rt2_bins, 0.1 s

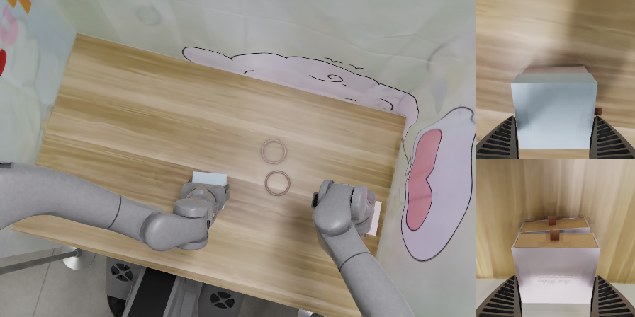R 470 -500 75, 1 -42 -91, 100 4 -1, 92. L 440 -80 74, 28 4 -96, -16 99 0, 92. Camera 388 -177 1198, 13 4 -99, 25 -97 0

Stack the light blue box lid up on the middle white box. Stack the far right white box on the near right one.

0 128 128 128 128 128 128 9 128 128 127 128 128 128 8
